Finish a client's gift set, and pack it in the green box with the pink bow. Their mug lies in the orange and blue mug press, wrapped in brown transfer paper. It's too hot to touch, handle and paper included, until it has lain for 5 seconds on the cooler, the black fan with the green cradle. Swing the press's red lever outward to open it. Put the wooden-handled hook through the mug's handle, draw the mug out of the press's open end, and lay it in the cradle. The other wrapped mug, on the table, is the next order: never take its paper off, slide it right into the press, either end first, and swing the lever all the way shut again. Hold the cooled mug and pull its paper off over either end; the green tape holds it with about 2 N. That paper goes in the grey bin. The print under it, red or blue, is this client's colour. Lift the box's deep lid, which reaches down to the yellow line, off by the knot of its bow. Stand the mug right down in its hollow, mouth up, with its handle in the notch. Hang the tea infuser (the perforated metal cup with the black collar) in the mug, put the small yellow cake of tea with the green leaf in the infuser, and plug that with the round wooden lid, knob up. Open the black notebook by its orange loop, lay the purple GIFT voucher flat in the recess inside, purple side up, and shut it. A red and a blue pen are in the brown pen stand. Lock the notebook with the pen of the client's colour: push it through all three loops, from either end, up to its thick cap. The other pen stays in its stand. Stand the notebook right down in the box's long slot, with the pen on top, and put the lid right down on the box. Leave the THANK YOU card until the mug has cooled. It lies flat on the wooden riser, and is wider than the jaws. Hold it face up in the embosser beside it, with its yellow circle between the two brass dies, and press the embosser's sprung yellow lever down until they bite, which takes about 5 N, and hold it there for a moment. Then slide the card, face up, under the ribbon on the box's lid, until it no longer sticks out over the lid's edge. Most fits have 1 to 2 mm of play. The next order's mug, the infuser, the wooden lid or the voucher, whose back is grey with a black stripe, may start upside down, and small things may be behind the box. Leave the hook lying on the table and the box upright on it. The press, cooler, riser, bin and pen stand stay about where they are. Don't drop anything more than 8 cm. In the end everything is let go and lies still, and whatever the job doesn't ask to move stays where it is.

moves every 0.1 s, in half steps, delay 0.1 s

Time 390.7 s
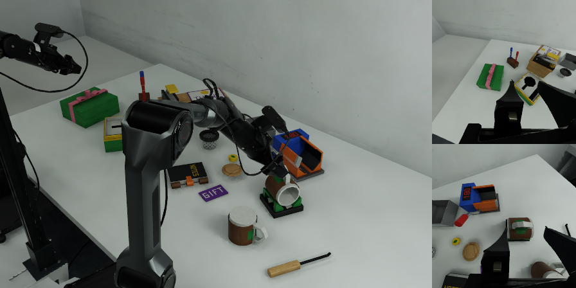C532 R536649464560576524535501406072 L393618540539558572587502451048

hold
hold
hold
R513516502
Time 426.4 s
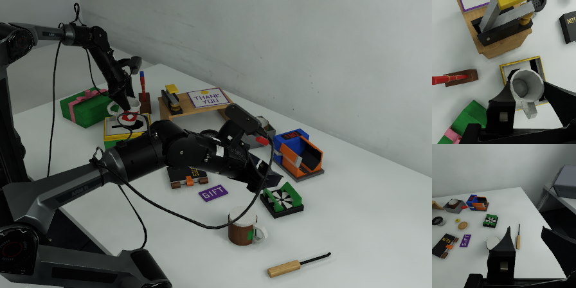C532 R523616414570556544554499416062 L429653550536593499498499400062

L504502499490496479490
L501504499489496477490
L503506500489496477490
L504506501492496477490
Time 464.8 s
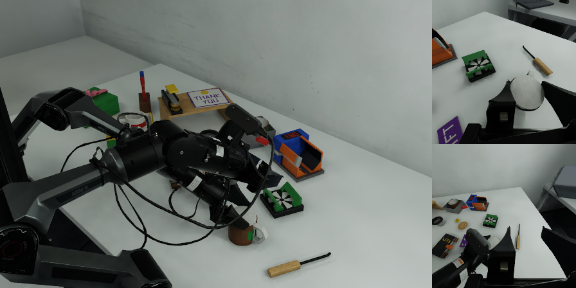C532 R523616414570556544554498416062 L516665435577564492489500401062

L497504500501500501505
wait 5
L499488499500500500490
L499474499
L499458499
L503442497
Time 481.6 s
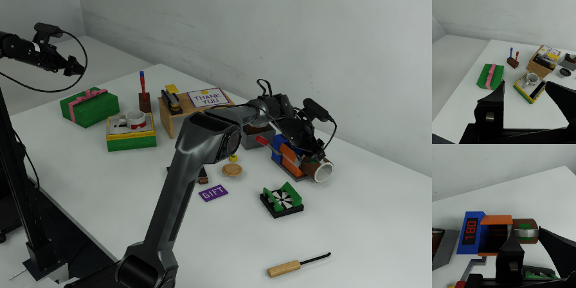C532 R565657491557576532547502412048 L393618540539558572587501451082

hold
R506500492
R506500489
R506500489
R506500489
R506498489499500499490
R504496487
R503496489501500499490
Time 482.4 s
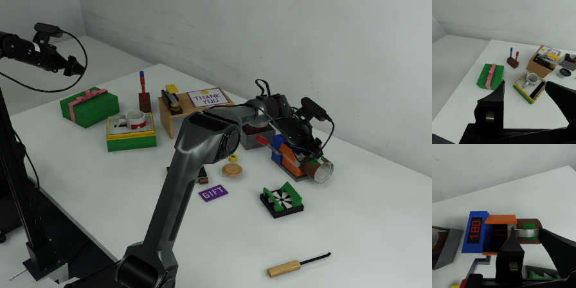C532 R563657492556575534548504412048 L393618540539558572587501451082

R502490490
R502488490
R503490492
R503492492
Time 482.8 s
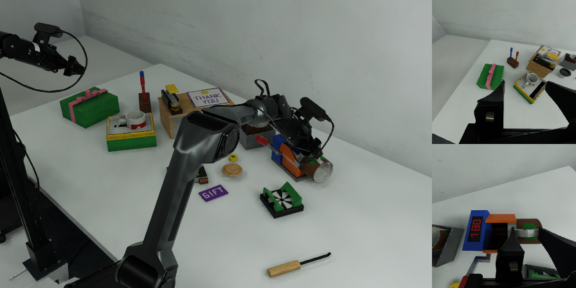C532 R563656492556575535548504413048 L393618540539558572587501451082

R503496492
R503498492
R504498493
R504498493
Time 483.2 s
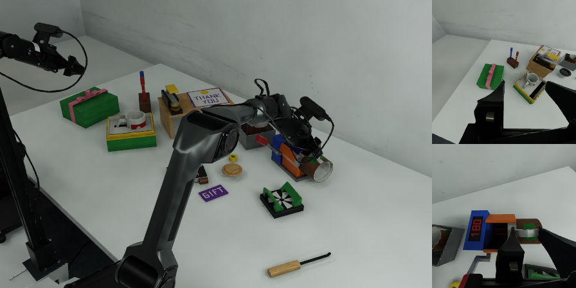C532 R563656492556575535548505413048 L393618540539558572587501451082

R506498494
R504498496
R503500497
hold
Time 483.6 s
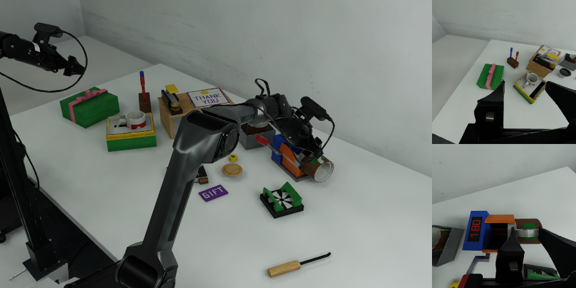C532 R563656491556575535548505412048 L393618540539558572587501451082

hold
R501498499
hold
R499498501
R497498503
R497498506
R496498507
R496496510
R496498510
R494500511
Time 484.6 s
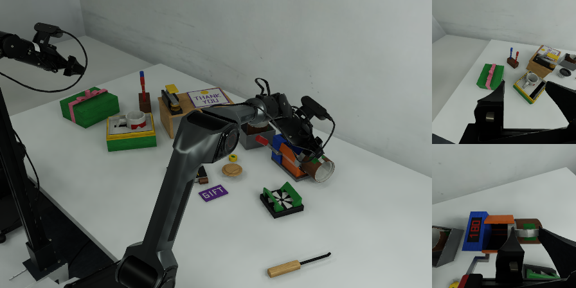C532 R564655491557575534548504412048 L393618540539558572587501451082

R493504513
R493504515
R491504517
R493504515
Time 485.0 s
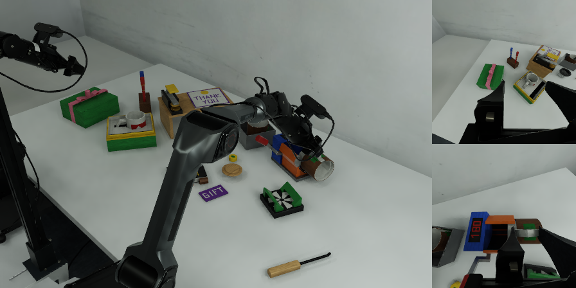C532 R563655492557575534547504412048 L393618540539558572587501451082

R494504511
R496504510
R496504510
R496504510
R497504508
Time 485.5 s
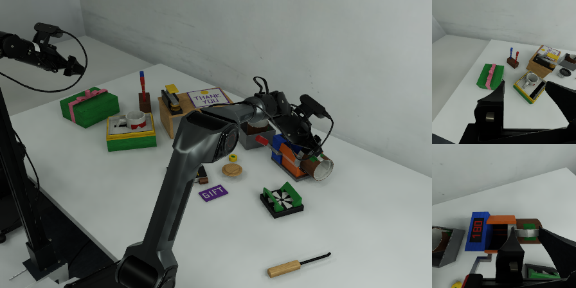C532 R563655492557575534547504412048 L393618540539558572587501451082

R496502507
R496502507
R494502506
R496502504
R497502503
R497500503
R497502503
R497500503
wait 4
R497502503
R497502503
R497502503
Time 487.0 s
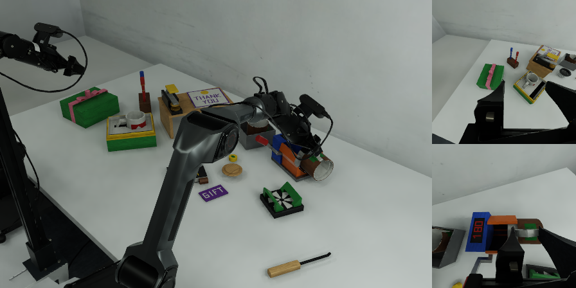C532 R563655493557575534547504412048 L393618540539558572587501451082

R497502503
R500502500
R506502494
R511504486
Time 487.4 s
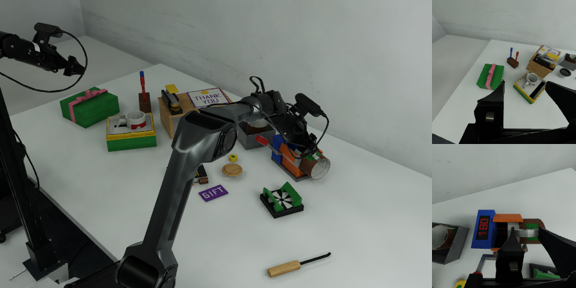C532 R560655495556575536549504413048 L393618540539558572587501451082

R510504487
R510504487
R510504487
R510504487
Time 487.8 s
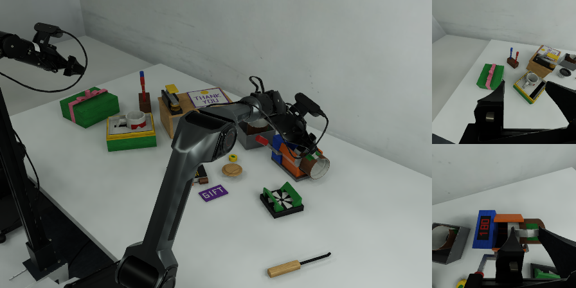C532 R560655496556574536549505413048 L393618540539558572587501451082

R510504487
R507504487
R506504492
R501500496
hold
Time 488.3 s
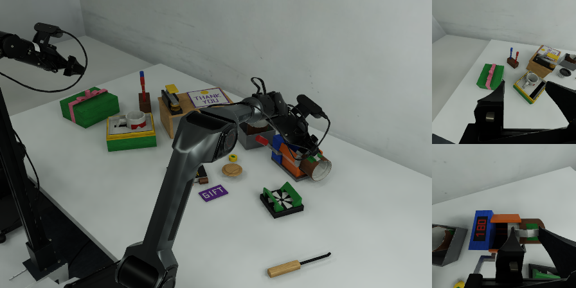C532 R561656494557575535548504412048 L393618540539558572587501451082

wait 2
R497500503
R497500506
R494498511
R493498513
R493498515
R491498520
R490498521
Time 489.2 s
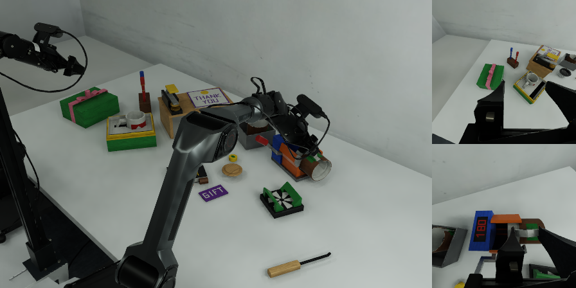C532 R561656495557575534547504412048 L393618540539558572587501451082

R490498521
R488498520
R488498520
R490498518
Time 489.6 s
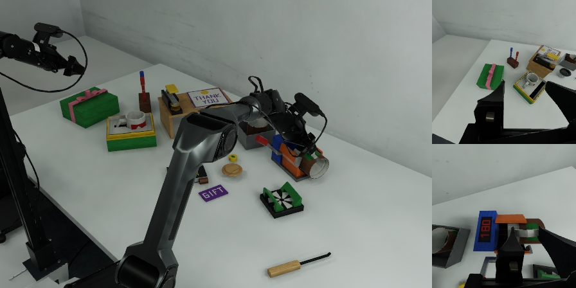C532 R560656497557575534548504412048 L393618540539558572587501451082

R490498518
R490498518
R490498518
R490498518
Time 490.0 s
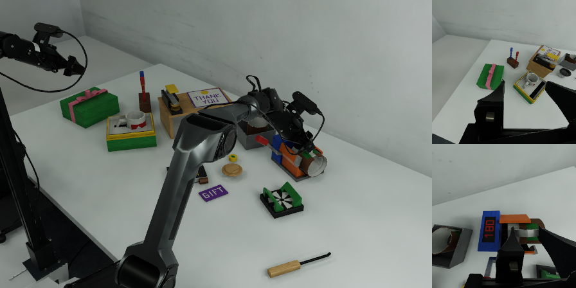C532 R559656500557575534548504412048 L393618540539558572587501451082

R490498518
R493498515
R494500514
R494500514
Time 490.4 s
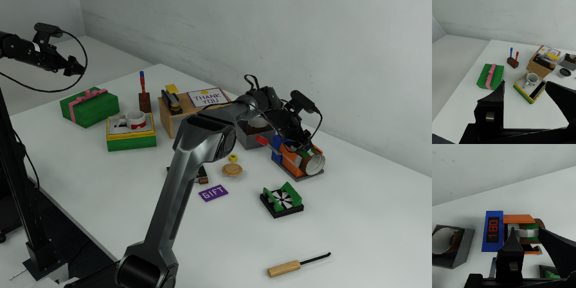C532 R558656501557575534548504412048 L393618540539558572587501451082

R494502514
R494502511
R493502510
R494502508
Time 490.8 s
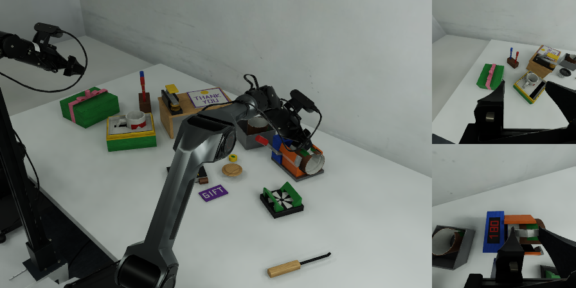C532 R558656502557575534547504412048 L393618540539558572587501451082

R494502508
R494502508
R497500508
R497500506
hold
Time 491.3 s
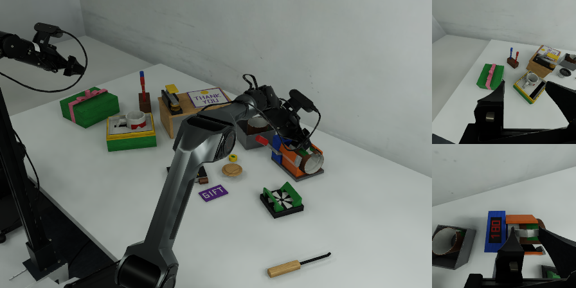C532 R558656503557575534547504412048 L393618540539558572587501451082

hold
hold
hold
R500500500500500500514
R500500500500500500514
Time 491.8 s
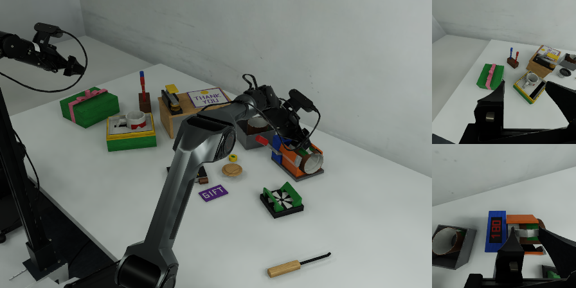C532 R557656503557575534548504412048 L393618540539558572587501451082

R500500503500500500512
R500502500
hold
hold
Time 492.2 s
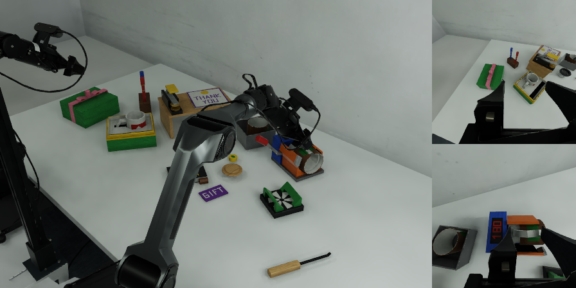C532 R558656504557574534548504412060 L393618540539558572587501451082

R500504497
R489490491
R480478486
R476464479500500503500
R479448476
R500444463499502507480
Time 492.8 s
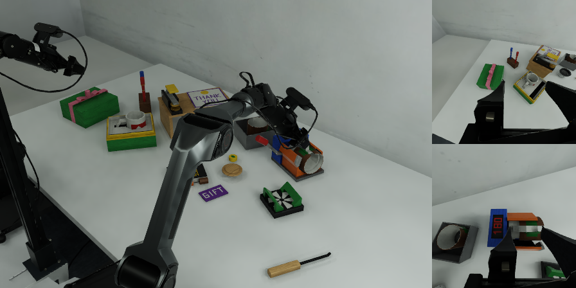C532 R555654502557575535548504412060 L393618540539558572587501451082

R518448452496504516480
R535476441494500523465
R547496431495498527474
R546532433498496527476
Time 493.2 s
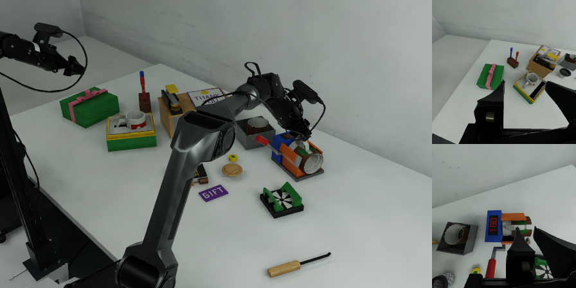C532 R557648496550580533547507412024 L393618540539558572587501451082

R539556440503496525488
R524562462501498518500
R517554483503498511500
R513540502
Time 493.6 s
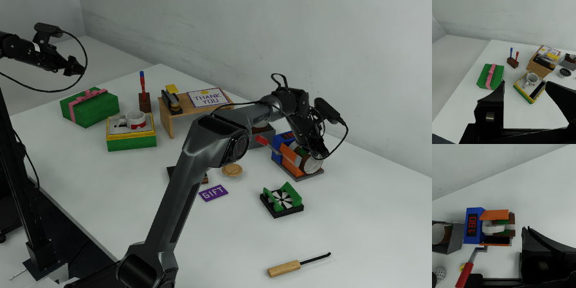C532 R564657487540586533546513412004 L393618540539558572587501451082

R508536509
R507532510
R508528511
R508514509
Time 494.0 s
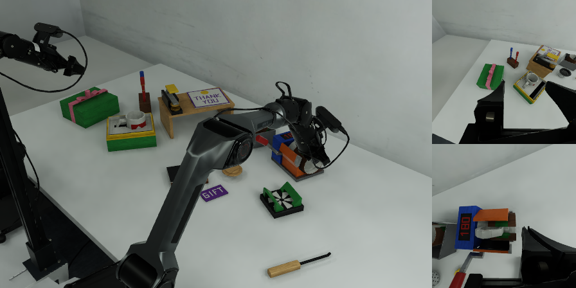C532 R565663488538586533546514413004 L393618540539558572587501451082

R507502507
R504496504
R503494503
R503496503
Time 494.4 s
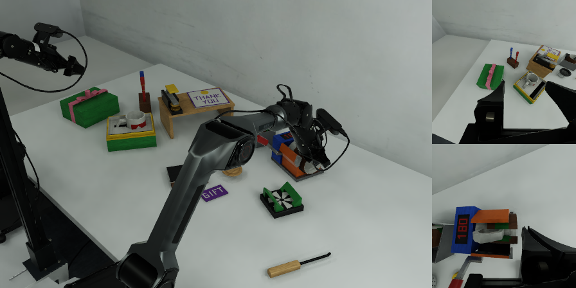C532 R566664489538586534547514413004 L393618540539558572587501451082

R503496503
R503496500
hold
hold
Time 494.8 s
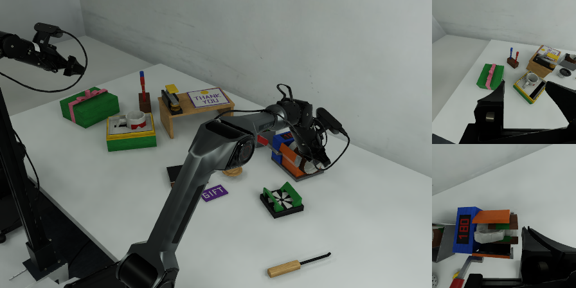C532 R566664489538586534547514413004 L393618540539558572587501451082

hold
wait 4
R499500504
R496500510
R493500513
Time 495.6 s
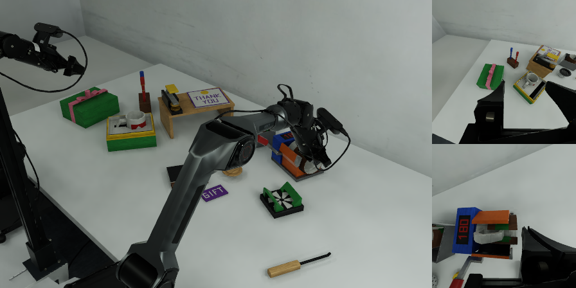C532 R566664489538586534547514413003 L393618540539558572587501451082

R491502514
R489504514
R486506514
R486506511
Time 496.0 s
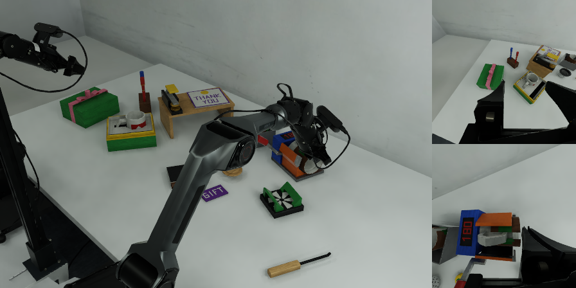C532 R566663491538585536547515413003 L393618540539558572587501451082

R487506510
R489506511
R487506513
R486506514
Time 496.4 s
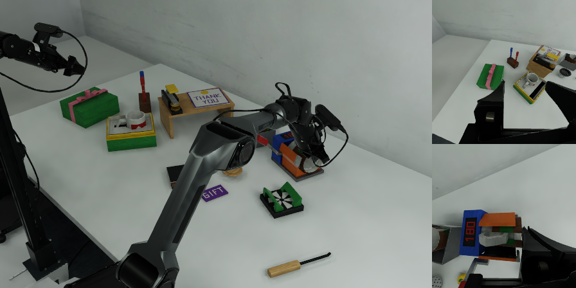C532 R566663492538585535547515413003 L393618540539558572587501451082

R483506517
R480506520
R479506521
R477506522
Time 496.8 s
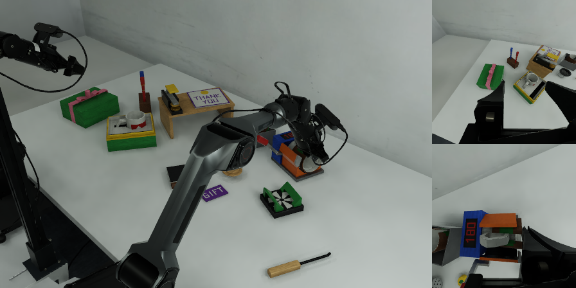C532 R565663493539586535546515412003 L393618540539558572587501451082

R479506521
R480506522
R479506524
R476506527
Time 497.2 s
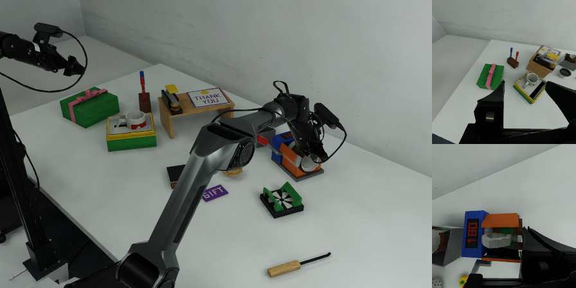C532 R565663494539586534546514412003 L393618540539558572587501451082

R476506527
R477508522
R476508524
R479508524
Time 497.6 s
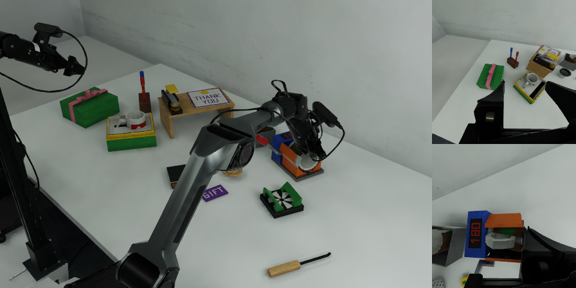C532 R564663495539586533546514412003 L393618540539558572587501451082

R477508522
R477508522
R477508520
R477508520
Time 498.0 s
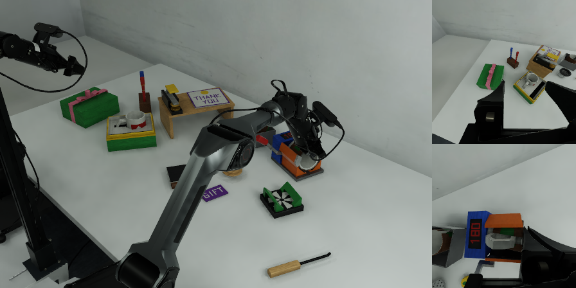C532 R565663496539586533546513412003 L393618540539558572587501451082

R479508521
R480508520
R481506515
R489506508
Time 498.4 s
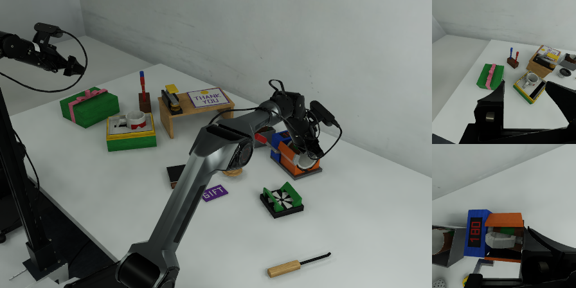C532 R563663497539586534546513412003 L393618540539558572587501451082

R494502503
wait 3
R503500494
R506500489
R507502485
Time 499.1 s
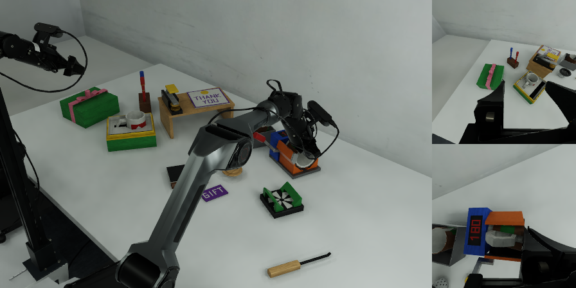C532 R562664498538586534546514412003 L393618540539558572587501451082

R510498482
R514490478
R516482473
R515468469
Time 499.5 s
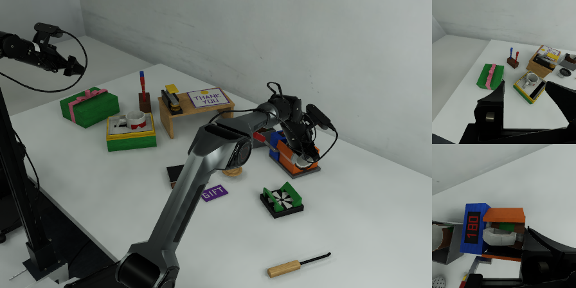C532 R560666498537587534547514413003 L393618540539558572587501451082

R513456462
R510446462
R510440462500504494500
R506428477499504490516
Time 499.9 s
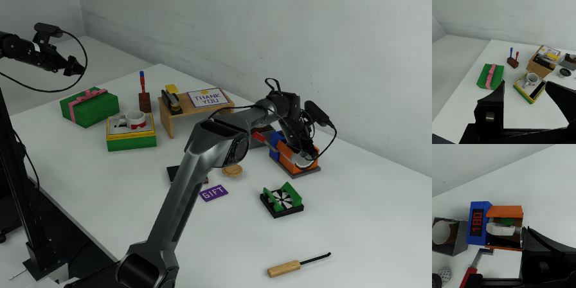C532 R559662496536586536548516414003 L393618540539558572587501451082

R503416489496504487516
R494416506493508482536
R487416515493512476529
R486450520493514473538
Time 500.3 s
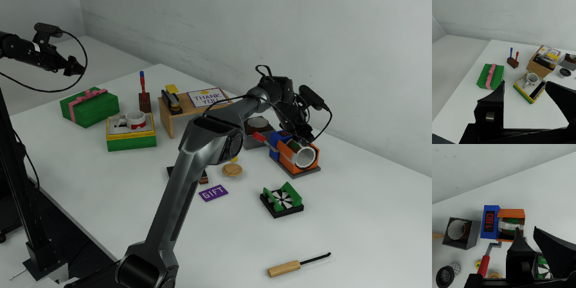C532 R555650500542583536549513414037 L393618540539558572587501451082

R487488518490516473526
R500520508490516479513
R513530499493514484500
R524516488496510490500
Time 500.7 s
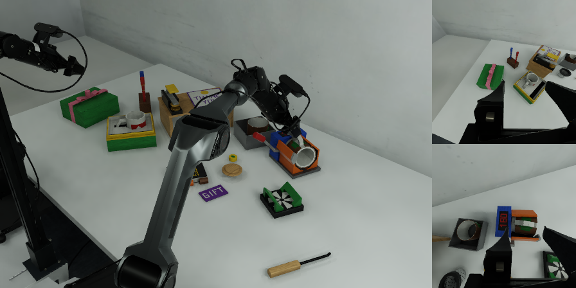C532 R548649507552579533548504412068 L393618540539558572587501451082

R533504479497510491500
R533496476497508494500
R531492478497508494500
R530494476497506494500
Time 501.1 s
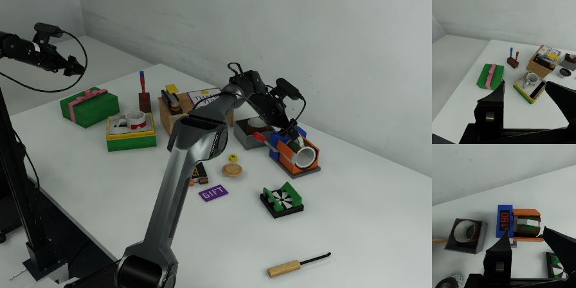C532 R548651508555578532547503412068 L393618540539558572587501451082

R530494476499506496500
R527494479497506497500
R520488486
R511486492
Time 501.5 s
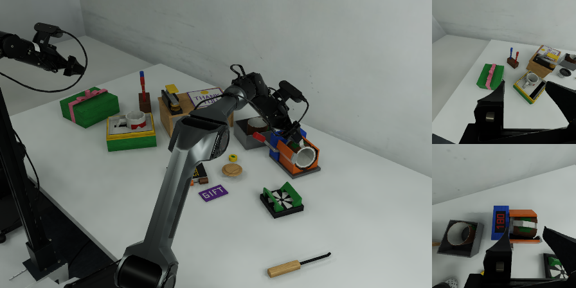C532 R551652506556577530545501411068 L393618540539558572587501451082

R503490494
R500494497
R499496499
R500496500
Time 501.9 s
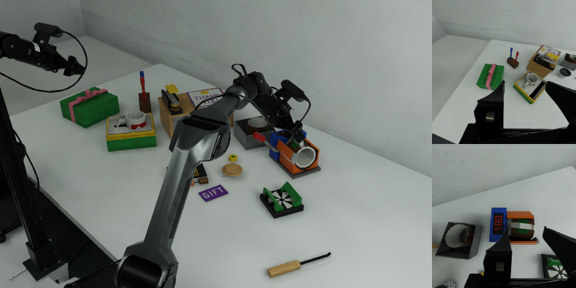C532 R551651505557577529545501410068 L393618540539558572587501451082

R500494500
R500496500
hold
hold
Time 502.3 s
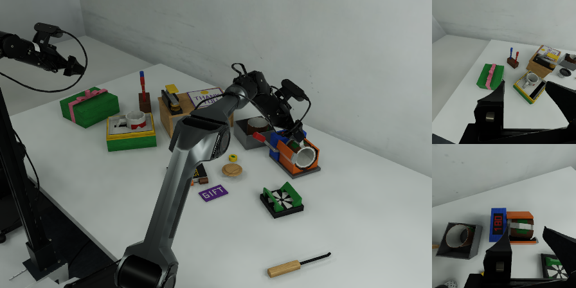C532 R552651505557577529544501410068 L393618540539558572587501451082

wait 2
R507510507
R515518510501502499500
R521526513
R522540512
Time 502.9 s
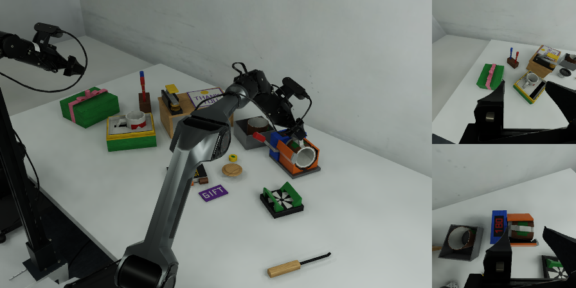C532 R553650506558576530544502410068 L393618540539558572587501451082

R520540512
R517534509
R510524507
R503518506
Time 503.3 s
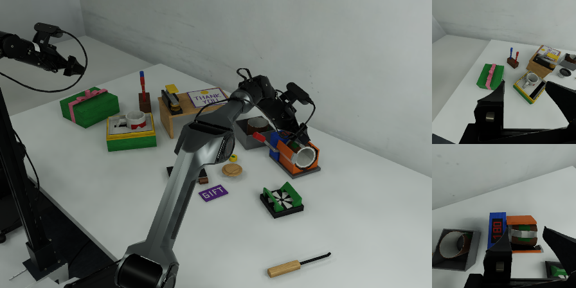C532 R556654507558576529543502410068 L393618540539558572587501451082

R500514506
R500514506
R500514506499498501494
R500514506499498501494
R500512503499498501488
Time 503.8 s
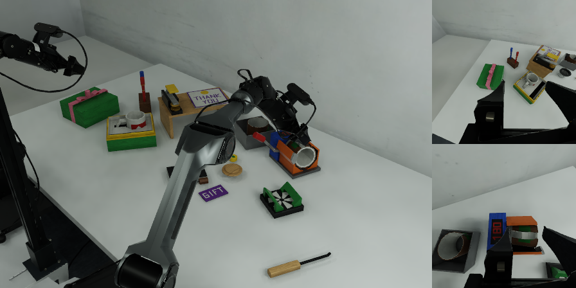C532 R556655507558576529543501410065 L393618540539558572587501451082

R499508501500498500488
R499504501501498501488
R499504501501500501488
R500500500500500500488
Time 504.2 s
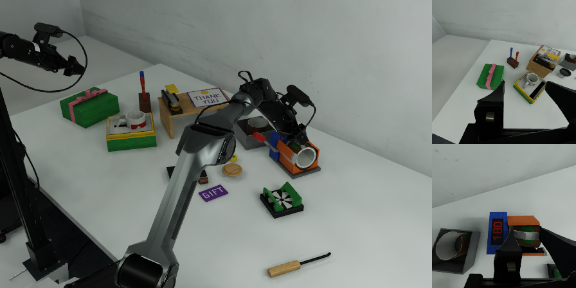C532 R556656508558576529544501410050 L393618540539558572587501451082

R499500499500500500488
R499500499500500500494
R499500499500500500494
R500500500500500500494
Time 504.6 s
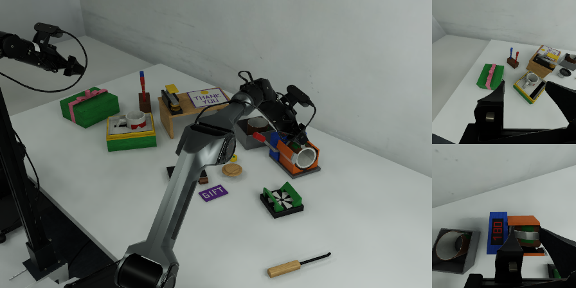C532 R556656508558576529544501410049 L393618540539558572587501451082

R500500500500500500504
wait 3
R501500499500498503500
R501500499501496504500
R501500499501496504500
R501500499503496503500
R500500500503494503500
